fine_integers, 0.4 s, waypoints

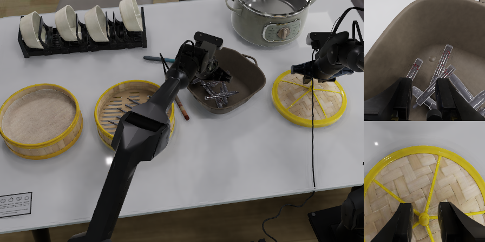R 431 -354 74, 44 -6 -90, -15 -99 -1, 24. L 519 -71 59, 48 -33 -81, -60 -80 -3, 23. Camera -298 165 966, 59 -12 -80, -18 -98 1
43103,-35418,7424,30282,-2287,7022,2354,51882,-7149,5891,26885,-9081,8814,2281

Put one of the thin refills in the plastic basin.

43104,-35411,7427,30285,-2309,7025,2384,50729,-3817,11388,27719,-5032,7614,2334
